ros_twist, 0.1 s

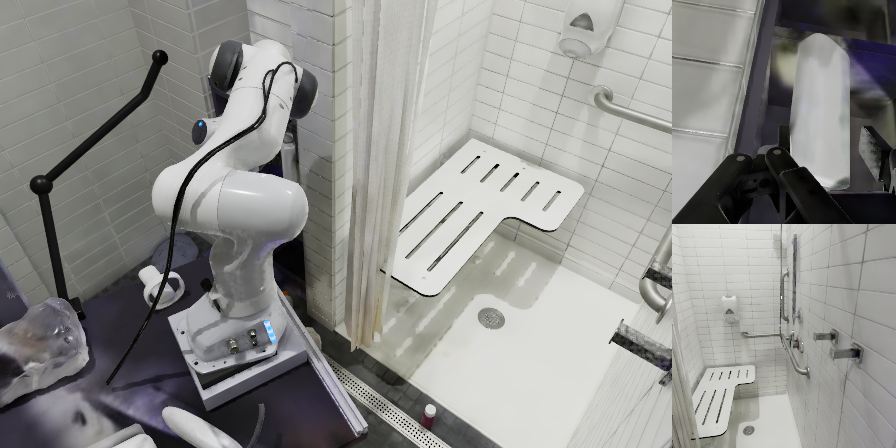R 335 647 324, 67 23 -70, -42 90 -11, 51. Camera -172 -637 1370, 36 62 -70, 86 -50 0

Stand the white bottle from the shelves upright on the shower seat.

twist: {linear: {x: 0.018, y: 0.039, z: 0.001}, angular: {x: 0.09, y: -0.04, z: -0.11}}
gripper: {position: 0.051}
